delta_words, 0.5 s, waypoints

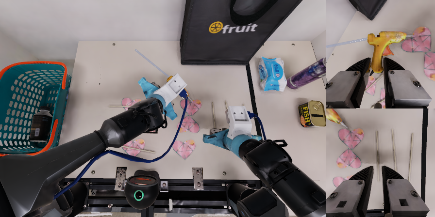R 199 534 66, 0 94 35, 100 0 -1, 22. L -10 523 209, 10 83 55, 65 36 -67, 32. Camera 585, -1 96 28, 100 1 0

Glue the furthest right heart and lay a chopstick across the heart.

R tipaway 0 close 1 L right 14 up 37 away 10 tipaway 8 cw 19 tipleft 9 close 32
